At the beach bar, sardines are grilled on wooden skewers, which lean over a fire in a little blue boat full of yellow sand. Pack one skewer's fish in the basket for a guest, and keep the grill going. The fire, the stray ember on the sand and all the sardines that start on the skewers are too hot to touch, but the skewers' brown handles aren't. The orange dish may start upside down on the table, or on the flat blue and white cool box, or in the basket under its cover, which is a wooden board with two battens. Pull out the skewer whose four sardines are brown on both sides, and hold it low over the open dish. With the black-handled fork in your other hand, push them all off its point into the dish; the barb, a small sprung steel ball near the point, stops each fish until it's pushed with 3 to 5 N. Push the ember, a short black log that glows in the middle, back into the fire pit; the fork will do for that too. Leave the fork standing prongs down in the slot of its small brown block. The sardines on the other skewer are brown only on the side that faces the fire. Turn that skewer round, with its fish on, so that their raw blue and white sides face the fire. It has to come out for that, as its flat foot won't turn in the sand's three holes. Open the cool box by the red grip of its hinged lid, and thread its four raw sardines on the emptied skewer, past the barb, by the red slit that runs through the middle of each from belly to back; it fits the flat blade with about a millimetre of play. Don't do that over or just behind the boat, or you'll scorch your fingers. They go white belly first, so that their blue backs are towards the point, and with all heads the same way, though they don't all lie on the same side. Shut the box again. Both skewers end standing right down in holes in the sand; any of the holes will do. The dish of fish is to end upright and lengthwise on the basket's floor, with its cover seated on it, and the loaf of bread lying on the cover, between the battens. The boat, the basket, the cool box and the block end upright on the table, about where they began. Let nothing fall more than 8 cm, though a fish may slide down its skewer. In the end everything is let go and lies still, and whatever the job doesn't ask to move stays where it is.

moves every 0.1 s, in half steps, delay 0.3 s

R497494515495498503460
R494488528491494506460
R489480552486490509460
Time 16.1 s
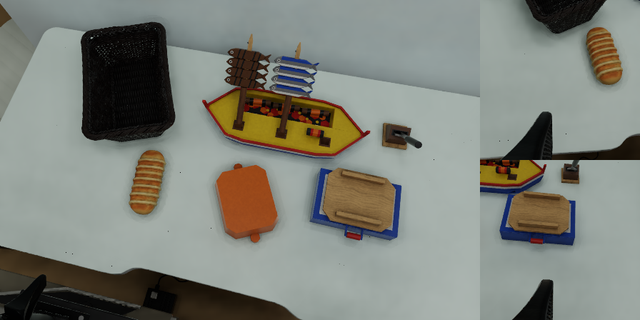C569 R569633229518563576598492483093 L422636259519566573595505471100

R483472571486488511478
R476478583486486511491
R469486587486486511500
R474492567492488510500
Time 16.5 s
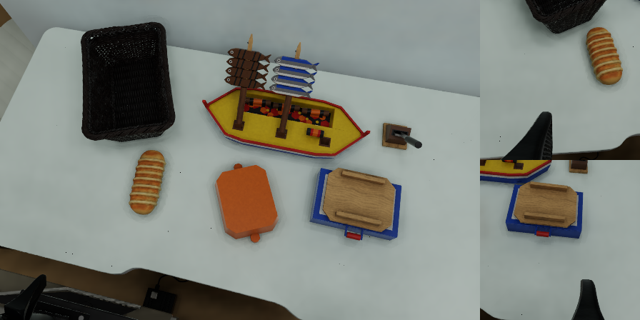C569 R567632236511572569599495489045 L422636259519566573595505471100

R465502563492488508500
R457510563492486508500
R455514566492488508500
R452520560493488506500
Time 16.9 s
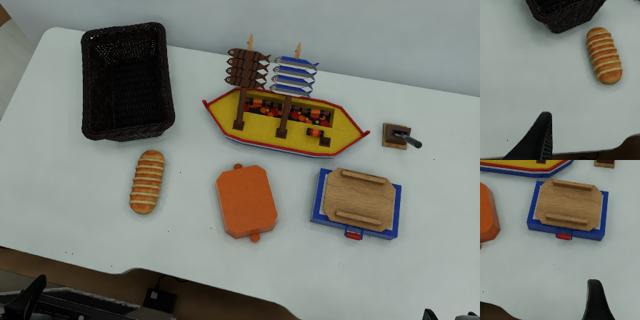C569 R561632247500578563600502498044 L422636259519566573595505471100

R443528554493486506500
R437532549494484508500
R436538545493486506500
R433544538491484504500
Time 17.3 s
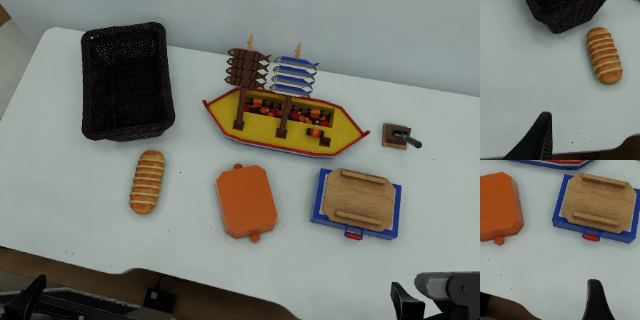C569 R554636254493582557600505505044 L422636259519566573595505471100

R431548532489486505500
R436552533488488501500
R436554533485488499500
R438548535487490499500
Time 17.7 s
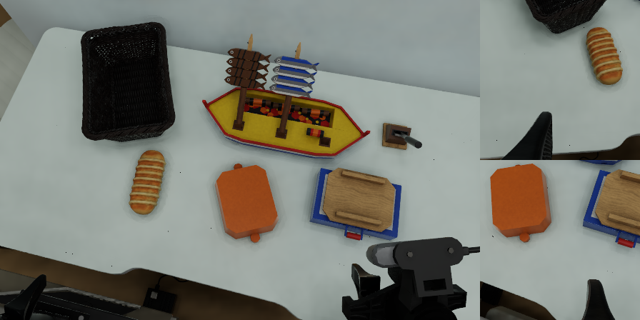C569 R543643260485584551599509513044 L422636259519566573595505471100

R439546538489490498500
R439548540489492498500
R445544537489494498500
R447550537489494496500
